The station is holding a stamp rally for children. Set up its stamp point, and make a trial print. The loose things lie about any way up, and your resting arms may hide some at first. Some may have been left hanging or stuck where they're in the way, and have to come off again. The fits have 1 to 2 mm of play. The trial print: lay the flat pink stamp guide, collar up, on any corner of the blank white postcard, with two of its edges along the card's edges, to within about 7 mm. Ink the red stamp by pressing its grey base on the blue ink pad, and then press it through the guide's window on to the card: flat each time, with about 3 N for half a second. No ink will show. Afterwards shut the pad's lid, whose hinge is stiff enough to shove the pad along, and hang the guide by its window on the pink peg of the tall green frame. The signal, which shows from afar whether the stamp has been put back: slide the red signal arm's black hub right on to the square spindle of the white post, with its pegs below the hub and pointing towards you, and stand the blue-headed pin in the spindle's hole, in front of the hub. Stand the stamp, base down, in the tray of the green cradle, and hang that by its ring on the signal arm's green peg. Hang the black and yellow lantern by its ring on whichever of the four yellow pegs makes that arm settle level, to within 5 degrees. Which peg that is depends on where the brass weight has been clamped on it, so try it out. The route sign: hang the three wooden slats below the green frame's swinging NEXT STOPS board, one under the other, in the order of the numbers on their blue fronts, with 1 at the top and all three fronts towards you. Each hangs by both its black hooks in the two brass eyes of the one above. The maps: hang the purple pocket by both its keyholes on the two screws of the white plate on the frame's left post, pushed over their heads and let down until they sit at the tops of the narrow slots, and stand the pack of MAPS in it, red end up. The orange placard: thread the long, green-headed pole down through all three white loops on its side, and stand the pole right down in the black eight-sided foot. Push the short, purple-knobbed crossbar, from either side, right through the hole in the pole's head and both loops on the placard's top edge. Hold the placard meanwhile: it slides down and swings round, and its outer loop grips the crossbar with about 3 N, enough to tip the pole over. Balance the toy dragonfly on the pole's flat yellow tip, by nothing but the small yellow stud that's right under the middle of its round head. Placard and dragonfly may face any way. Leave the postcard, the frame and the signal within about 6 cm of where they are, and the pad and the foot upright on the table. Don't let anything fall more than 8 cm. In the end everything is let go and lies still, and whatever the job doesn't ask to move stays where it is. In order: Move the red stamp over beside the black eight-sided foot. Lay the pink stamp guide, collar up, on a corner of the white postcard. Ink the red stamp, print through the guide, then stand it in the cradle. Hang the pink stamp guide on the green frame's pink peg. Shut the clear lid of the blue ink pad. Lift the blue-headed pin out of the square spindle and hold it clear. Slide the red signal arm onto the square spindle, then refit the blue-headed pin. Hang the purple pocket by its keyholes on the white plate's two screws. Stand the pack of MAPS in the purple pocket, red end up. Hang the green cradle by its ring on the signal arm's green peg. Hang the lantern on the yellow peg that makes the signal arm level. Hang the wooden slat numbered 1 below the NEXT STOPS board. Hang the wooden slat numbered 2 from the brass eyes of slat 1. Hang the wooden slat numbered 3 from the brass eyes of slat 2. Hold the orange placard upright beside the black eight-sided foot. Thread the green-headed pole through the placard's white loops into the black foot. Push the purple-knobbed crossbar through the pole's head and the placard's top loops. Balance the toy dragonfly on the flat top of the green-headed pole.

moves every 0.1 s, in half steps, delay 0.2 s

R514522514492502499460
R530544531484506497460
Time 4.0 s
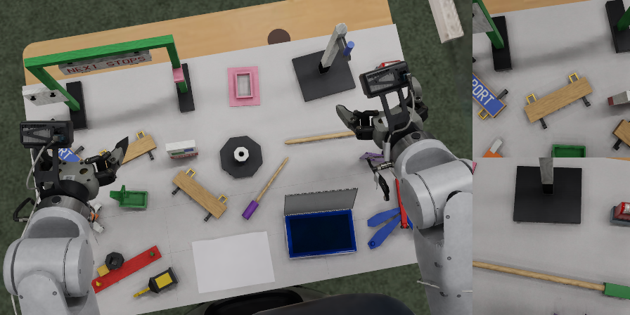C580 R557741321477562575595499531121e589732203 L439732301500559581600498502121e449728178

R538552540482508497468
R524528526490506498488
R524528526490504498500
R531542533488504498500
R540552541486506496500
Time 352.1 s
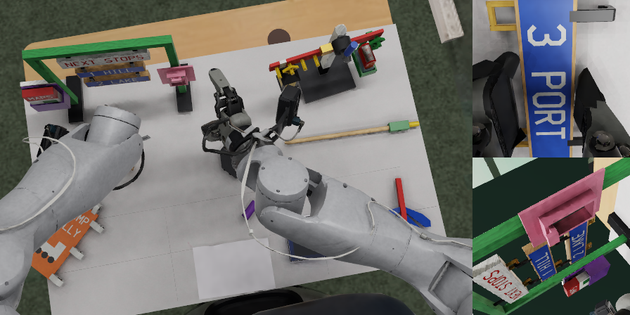C580 R488752324456545578496585448115e588724240 L432795302475597505525501597031e422681245

L500490502
L502482502
L498464502
L492452501
L494464509516496501490e474460498
L497482516531494499490e471472489
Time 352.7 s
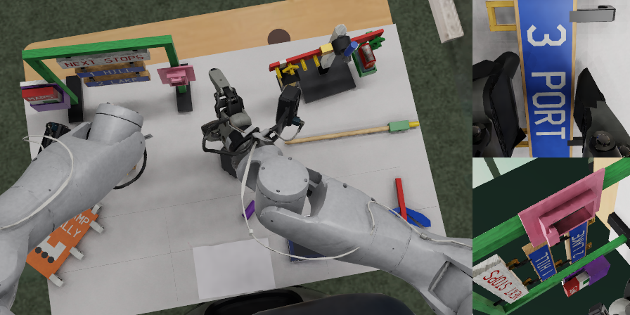C580 R488752324456545578496585448115e588724240 L434790302475597505526501597031e420678245

L494492509533494499490
L496494512533492497490
L502494514533492497490
L502494514533492497490
L503494517533492497490
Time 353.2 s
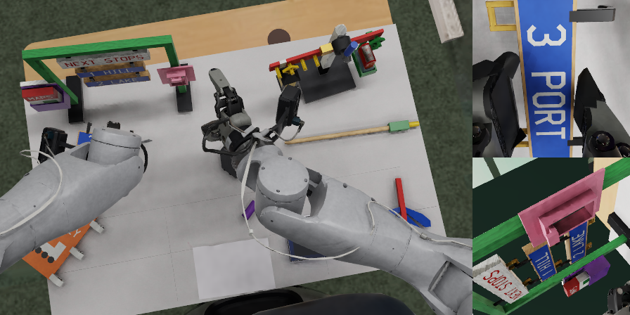C580 R488752324456545578496585448115e588724240 L435785307476593529521476595030e414674242

L503494517533492497490
L503494519535492499490
L503494519535492499490
L505494519533494497490
L511494520533494497490
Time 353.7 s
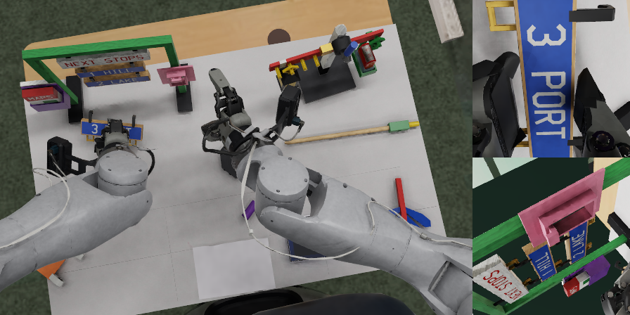C580 R488752324456545578496585448115e588724240 L437782314475579556514446583030e412678239

L513496520533494499490
L515496521533494499490
L513496520533494497490
L513496520535494497490
L511496520535494499490
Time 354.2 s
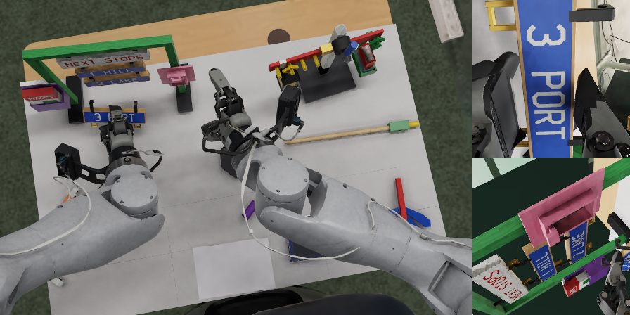C580 R488752324456545578496585448115e588724240 L439779321472555579507420559030e416686238

L514498516531494499490
L509502509518496499490
L507502507516498499490
L504496511520496499490
L507498509520496499490
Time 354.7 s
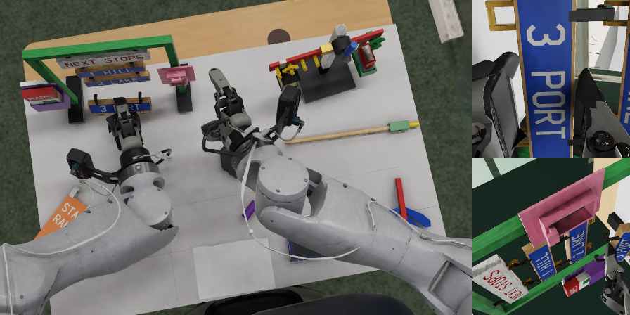C580 R488752324456545578496585448115e588724240 L442777325469534589503407536030e424695238

L507500505512498500490
L505500507516496501490e523534483
L504496511525496498490e538546478
L503504505521494497490
L502504500510496500490
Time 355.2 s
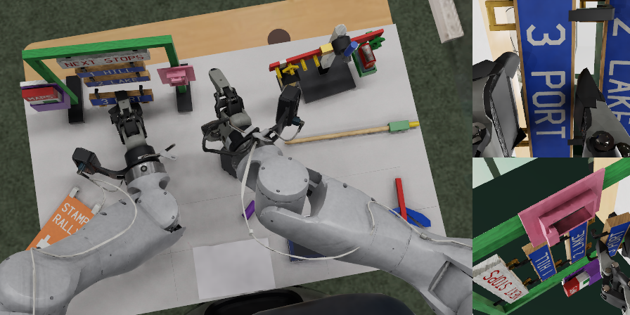C580 R488752324456545578496585448115e588724240 L443775328467517593501402519030e430702236

hold
hold
hold
hold
L501502504
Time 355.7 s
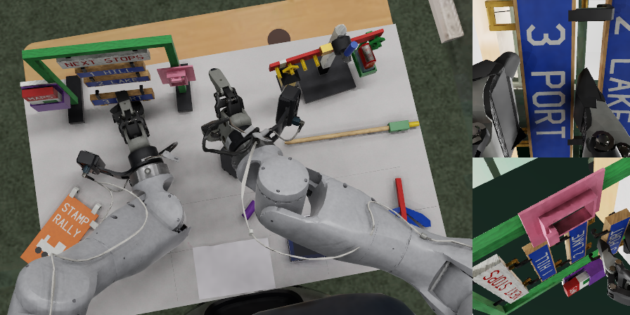C580 R488752324456545578496585448115e588724240 L443776329465511593500401512030e435706235

L501502508500500502490
L500502510
L500502510
L499502506
Le497508491
Le495506491
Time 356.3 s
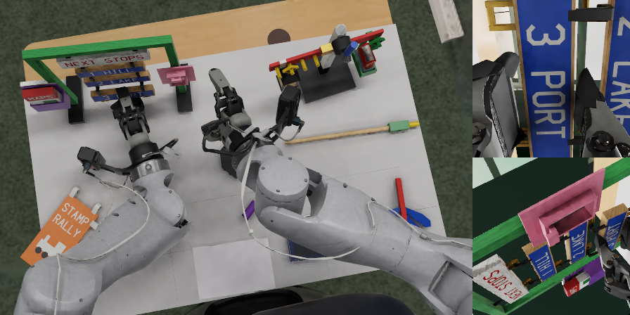C580 R488752324456545578496585448115e588724240 L443776331465511593501401512030e437707235

L494504497
L490502498
L490502498
L492500499
L492500499
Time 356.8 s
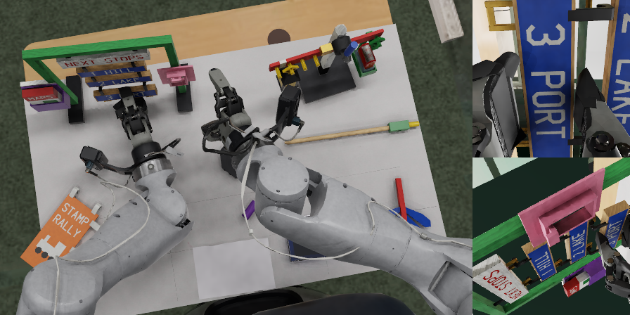C580 R488752324456545578496585448115e588724240 L445776331465511593501401512030e438708234

L496500499
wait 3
L500500502
L501500504500498502490
L501500508
L509502509
